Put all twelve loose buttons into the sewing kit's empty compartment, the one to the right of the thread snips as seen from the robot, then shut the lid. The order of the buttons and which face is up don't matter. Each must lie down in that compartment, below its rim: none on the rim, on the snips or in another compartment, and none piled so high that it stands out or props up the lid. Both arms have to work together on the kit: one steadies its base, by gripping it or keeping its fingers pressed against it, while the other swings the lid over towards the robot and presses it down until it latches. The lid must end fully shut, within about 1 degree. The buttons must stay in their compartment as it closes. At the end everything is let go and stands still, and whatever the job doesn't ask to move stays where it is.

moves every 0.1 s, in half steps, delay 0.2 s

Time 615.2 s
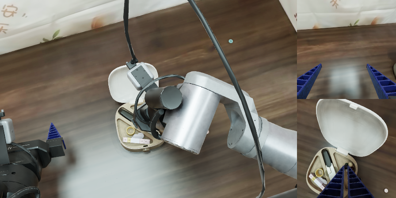C569 R503705320471588537579500561010e580646269 L439691304487557581599498517103e465657186

R495502503500500500512
R527488501500506500508
R554478500500512500500e543498501
R568488500500516500500e554500492
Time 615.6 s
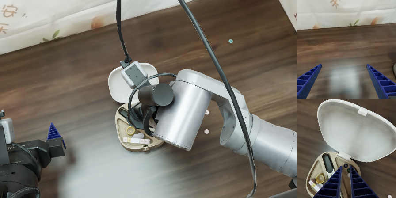C569 R501706321471588537579500561020e579645270 L439691304487557581599498517103e465657186

R569502498500516500500
R573510497500518500500
R550506499500512500500
R546514498500512500500
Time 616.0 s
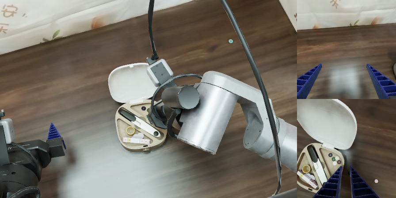C569 R515704321475588540585500552020e588646268 L439691304487557581599498517103e465657186

R558522499500516500500
R567528497500516500500
R548520498500512500500
R538518498500510500500
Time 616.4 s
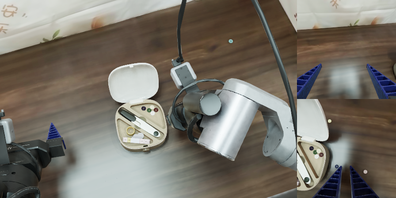C569 R526708321480588543590500543020e595647263 L439691304487557581599498517103e465657186

R533514501499508502500
R531514500500508500500
R525510500500506500500e509506482
R519510499500504500500
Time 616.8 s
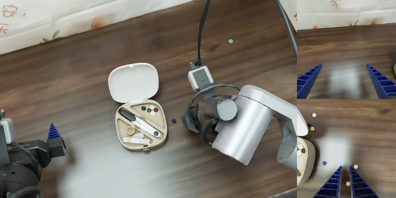C569 R534711320483588544593500537020e600647259 L439691304487557581599498517103e465657186

R515508500500506500500
R513506499
R513506499499504502500
R515506500
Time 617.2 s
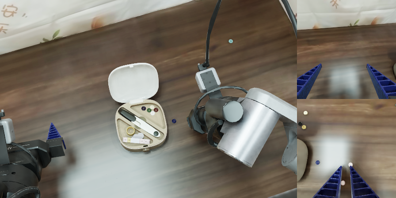C569 R538713320484588544594500534020e601648257 L439691304487557581599498517103e465657186

R515506500500504500500
R510504501
R504502501
hold
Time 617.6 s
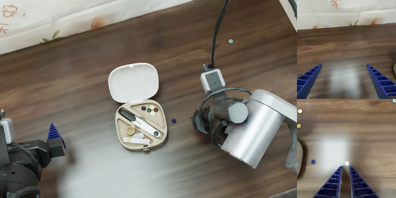C569 R540714320485588544595500532020e603648256 L439691304487557581599498517103e465657186

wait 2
R502510507
R502522509
R500518506
R498512501
R498506501502500501486
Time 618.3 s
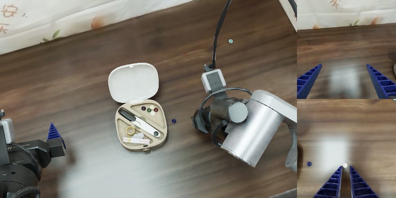C569 R541717321485588545595500531020e602648255 L439691304487557581599498517103e465657186

R499504498500500500486
R499502496498500499493
R501502496
R481484493500494500500
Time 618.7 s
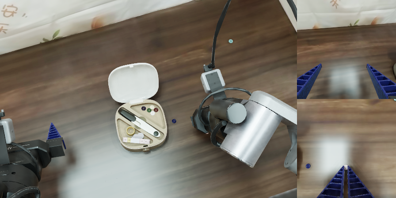C569 R541718322485588546595500531010e602648255 L439691304487557581599498517103e465657186

R459464489500488500500
R466470495499490502504
R487488501
hold
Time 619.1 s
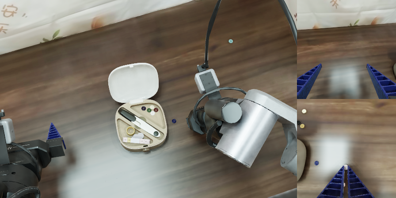C569 R536714320483588544594500535010e601648257 L439691304487557581599498517103e465657186

hold
hold
R476482498502492499500
R452466493501484498500
R432462490499480502500
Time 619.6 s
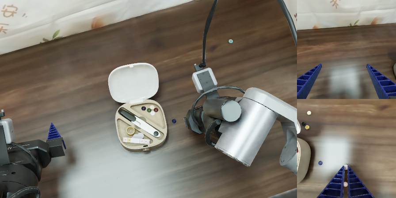C569 R535713320483588544593500537010e600648258 L439691304487557581599498517103e465657186

R432468492501480502500
R431470488500480500500
R457482491500488500500
R454494494500486500500
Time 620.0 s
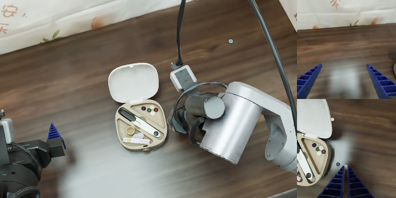C569 R523706318477588541587500549010e594647263 L439691304487557581599498517103e465657186

R439504488500480500500
R453500491499486502500
R477508494500492500500
R478512496500492500500
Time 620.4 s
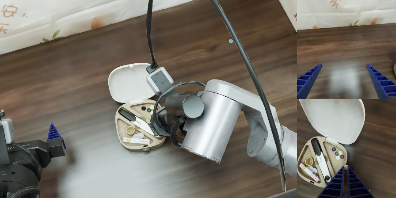C569 R512705317472588538581500559010e588647266 L439691304487557581599498517103e465657186

R483510495500494500514
R494504498500500500512
R518490494500506500507
R536480489500510500500
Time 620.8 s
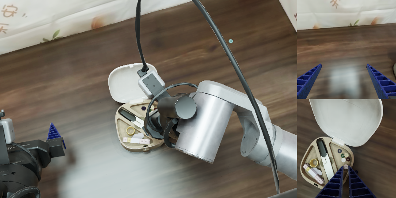C569 R509706316471588537579500562017e587647266 L439691304487557581599498517103e465657186

R556492486500514500500
R563506480500514500500
R557512482500512500500e538510458
R552518485499512502500e535510455
